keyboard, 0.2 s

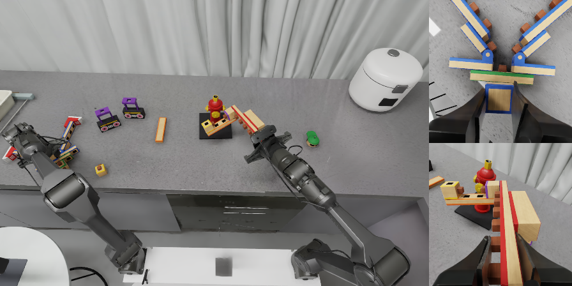R 144 668 466, -32 46 83, 86 -22 46, 27. L -590 789 456, -21 95 23, 74 0 68, 30. Camera 870, 0 83 55, 100 0 0

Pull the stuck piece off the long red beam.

R> x27 L> x30
